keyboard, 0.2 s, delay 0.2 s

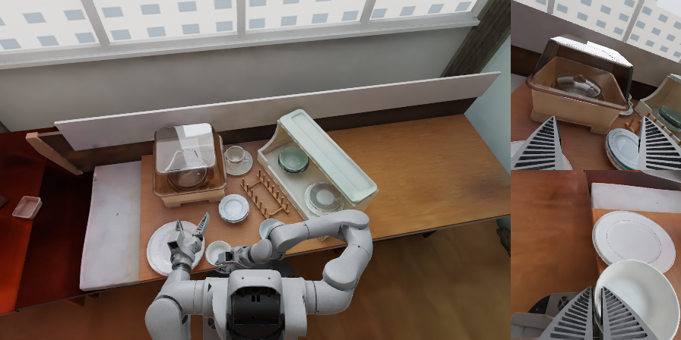R -120 1289 363, -59 80 6, -9 -14 99, 12. L -225 1181 526, 2 34 94, 94 -33 9, 119. Camera 1414, 2 84 55, 100 -3 0

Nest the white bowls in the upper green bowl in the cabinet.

R> d1 r9 w24 k1 e4 l1 x12
